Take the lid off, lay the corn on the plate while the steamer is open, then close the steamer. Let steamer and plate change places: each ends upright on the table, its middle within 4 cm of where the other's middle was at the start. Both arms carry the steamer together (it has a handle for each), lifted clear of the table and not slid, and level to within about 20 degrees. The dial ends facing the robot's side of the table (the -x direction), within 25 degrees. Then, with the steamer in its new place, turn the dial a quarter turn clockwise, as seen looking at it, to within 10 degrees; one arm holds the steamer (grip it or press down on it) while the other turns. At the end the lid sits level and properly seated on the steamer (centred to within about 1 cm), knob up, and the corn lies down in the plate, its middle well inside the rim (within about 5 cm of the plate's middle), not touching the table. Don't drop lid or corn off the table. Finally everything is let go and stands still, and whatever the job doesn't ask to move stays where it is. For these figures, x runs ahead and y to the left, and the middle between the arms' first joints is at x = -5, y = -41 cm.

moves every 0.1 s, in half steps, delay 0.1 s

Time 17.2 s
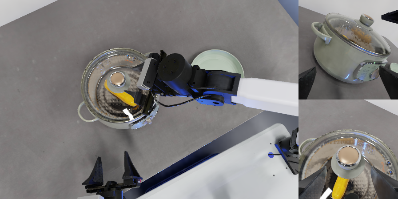C576 R485650301421556526532500595062 L472666252494522597588456515088

R447538516
R453530514
R468520511
R483504507502500501460
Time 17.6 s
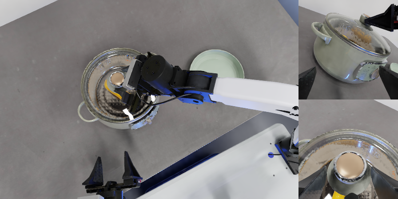C576 R477657303422557526532500595062 L472666252494522597588456515088

R492498503502500501460
R497498501502500501460
R500498500502500501460
R499498502502500501460
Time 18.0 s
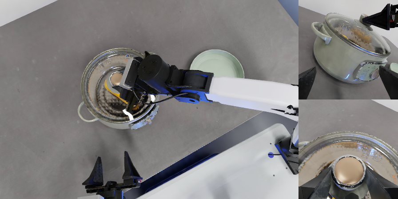C576 R476657304422556526532500595046 L472666252494522597588456515088

R499498502502500501460
R500480500 L499494497494498499500
R499462502 L498488495487494498500
R503434504 L497484492481490497500
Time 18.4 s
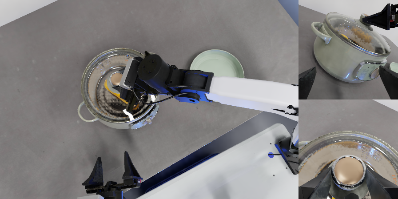C576 R476657304423558526532500595046 L473665251494524597588456516088

R502410505502502505490 L495484488475486496500
R500390509504502511490 L494484486473484496500
R520404523504508515490 L492484485472484497500
R545428536505514516490 L489486486470484496500
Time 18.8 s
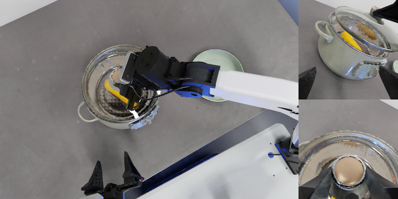C576 R478649304426562525532500595046 L473660250490537592586457527088

R561448548504518513490 L489484486470484496500
R537456538506514514490 L492492489481488497500
R533454537508512515490 L495496493481488497500
R540454536507514517490 L497492496477486497500
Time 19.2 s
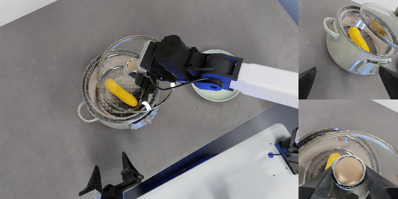C576 R489647310429563532540499592046 L473657248485551585583460539088

R553454542505516516490 L496484498474486498500
R535450538507514517490 L493492496483488498500
R534452539509514518490 L496498504481488497471
R541456538509514518490 L500496513477488497471
